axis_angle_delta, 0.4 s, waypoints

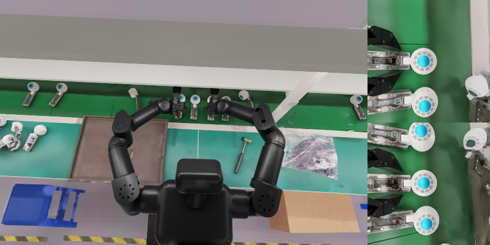R 588 -132 14, 34 -2 -94, -7 -100 0, 55. L 590 78 12, 34 -3 -94, -7 -100 1, 55. Camera -33 44 1276, 39 0 -92, 3 -100 1

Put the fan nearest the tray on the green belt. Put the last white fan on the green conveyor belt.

right position: -0.9 0.1 2.2; rotation: 0.20 -0.03 -0.98 0.6; gripper: 5.6
left position: -0.7 0.1 2.3; rotation: 0.56 0.37 0.74 0.2; gripper: 5.6
